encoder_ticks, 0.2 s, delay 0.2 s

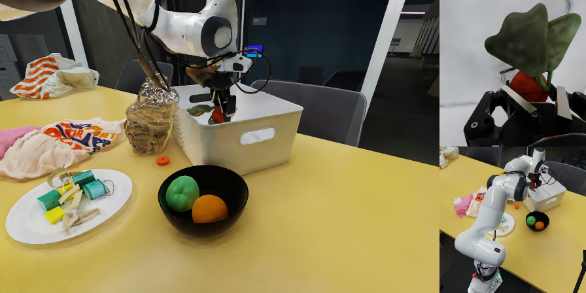R joints 2 50 -3 -63 8 121 31, 808 6 70, 14 6 -99, 57 81 13, 75. Camera 170 -333 332, 78 42 -47, 48 -88 1
2067,2611,2009,1334,2135,3428,2402,75

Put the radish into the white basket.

2065,2632,2017,1349,2143,3450,2395,87
